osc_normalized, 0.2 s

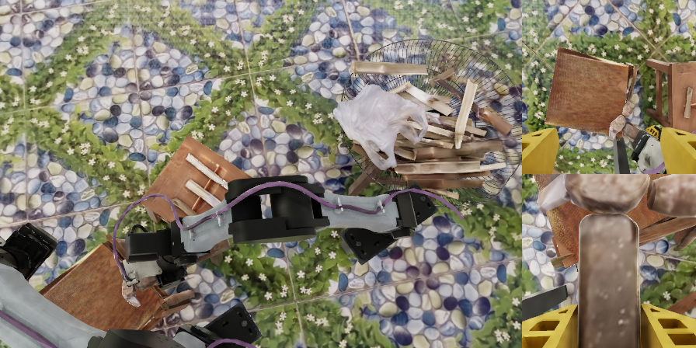R 199 251 348, -3 47 -88, 98 -16 -12, 35. L 301 392 616, 28 10 -96, 35 -94 1, 64. Camera 25 86 1348, 24 -16 -96, -55 -83 0

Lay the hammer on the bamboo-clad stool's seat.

[-0.102, 0.301, -0.082, 0.018, -0.081, 0.058, 1.00, 0.000, 0.000, 0.000, 0.000, 0.000, 0.000, -0.38]
